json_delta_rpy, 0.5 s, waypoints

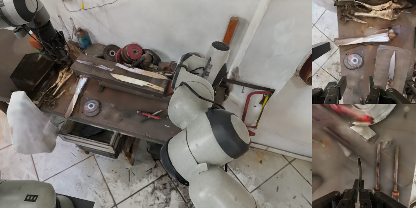R 645 -157 61, -2 3 -100, -6 -100 -3, 6. L 566 478 302, -1 -13 -99, 100 -5 0, 44. Camera 0 -55 957, 53 11 -84, 20 -98 0

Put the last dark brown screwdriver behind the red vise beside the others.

{"right": {"position": {"x": 18.2, "y": 0.7, "z": -30.8}, "rotation": {"roll": -1.9, "pitch": -1.9, "yaw": -1.3}, "grip": 0.00}, "left": {"position": {"x": 0.1, "y": 0.2, "z": 0.0}}}
